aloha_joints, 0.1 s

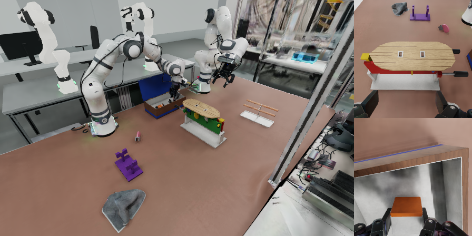R joints 78 36 10 -98 -6 120 9, 27 78 66, -3 -26 -97, 99 -12 1, 47. L joints -61 -16 29 -140 -51 144 92, 418 174 310, 5 -69 -72, -100 -8 0, 85. Camera 1050 -716 775, -63 52 -58, 64 77 0
[-1.065, -0.273, 0.501, -2.449, -0.890, 2.510, 1.614, 1.00, 1.354, 0.631, 0.179, -1.702, -0.111, 2.086, 0.156, 0.55]

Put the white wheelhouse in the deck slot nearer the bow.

[-1.065, -0.273, 0.501, -2.449, -0.890, 2.510, 1.614, 1.00, 1.348, 0.600, 0.186, -1.702, -0.101, 2.054, 0.149, 0.40]
